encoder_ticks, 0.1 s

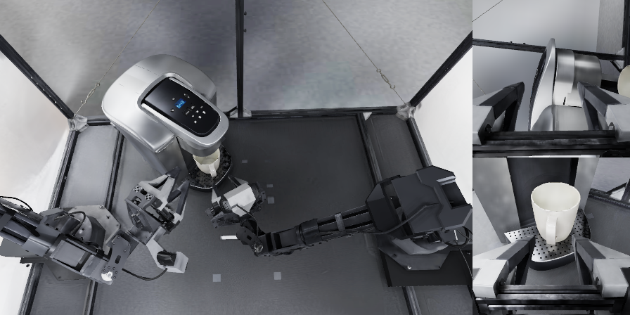R joints 7 30 9 -89 64 125, 126 59 142, 84 44 -31, 47 -88 2, 39. L joints -27 -15 49 -85 -83 138, 73 138 298, 82 -57 -1, -9 -11 -99, 59. Camera -143 18 841, 44 0 -90, -3 -100 -2
2128,2388,2154,1032,2772,3468,39,1739,1877,2606,1079,1099,3618,59

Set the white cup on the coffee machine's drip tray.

2145,2356,2167,1046,2781,3451,40,1739,1877,2606,1079,1099,3618,60
